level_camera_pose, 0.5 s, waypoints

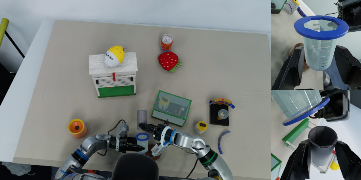R 39 904 281, -82 37 44, -52 -81 -28, 39. L 32 972 220, 99 10 -7, 2 -68 -73, 44. Camera 1058, 1 90 44, 100 -1 0
R510726320418537544448419472039 L508743305599510493502432427044

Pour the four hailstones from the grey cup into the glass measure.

R512726323416551521457416532029 L498743318596519518526441423033
